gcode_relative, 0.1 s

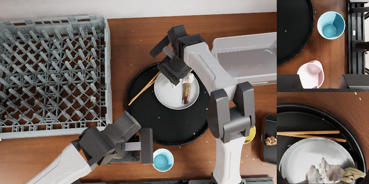R 405 -139 68, 10 14 -98, 72 -69 -2, 49. L 126 89 149, 2 -32 -95, -100 1 -2, 20. Camera 37 17 902, 36 1 -93, -3 -100 -2

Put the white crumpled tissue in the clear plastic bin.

T1 G91 G1 X0.3 Y0.3 Z1.8 A0.1 B-0.2 C0.0 S5.7
T2 G91 G1 X0.6 Y-0.7 Z1.8 A-0.2 B-0.2 C-0.1 S20.0
